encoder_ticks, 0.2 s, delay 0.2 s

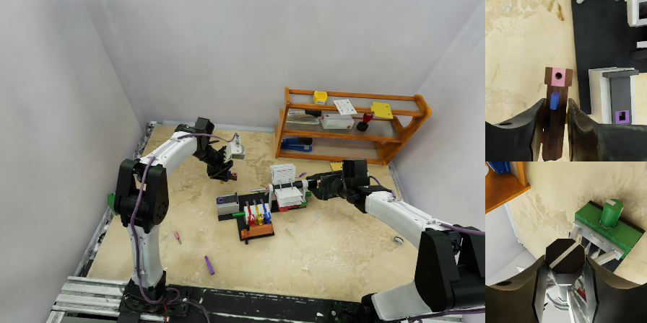R joints 13 91 53 -9 -8 87, 397 -171 110, 64 26 -72, -70 -18 -69, 38. L joints -12 117 95 -54 41 64, 405 141 104, 6 -68 -74, -99 -14 5, 23. Camera -83 53 819, 62 4 -79, 8 -100 2
2200,3082,2651,1945,1960,3033,38,1911,3377,3131,1437,2509,2776,23

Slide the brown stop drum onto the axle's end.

2201,3081,2650,1944,1950,3034,23,1846,3179,2893,1607,2463,2563,8
